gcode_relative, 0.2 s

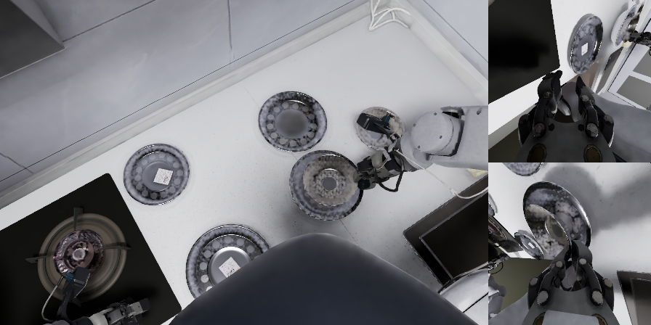R 294 -387 83, 22 38 -90, -45 -78 -44, 2. L 297 174 112, 0 -71 -71, 0 -71 71, 23. Camera 172 3 938, 32 -20 -93, -52 -85 0

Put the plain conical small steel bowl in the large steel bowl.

T1 G91 G1 X0.0 Y-0.6 Z-7.7 A-0.5 B-0.1 C0.1 S0.0
T2 G91 G1 X0.0 Y0.0 Z0.0 A0.0 B0.0 C0.0 S24.2
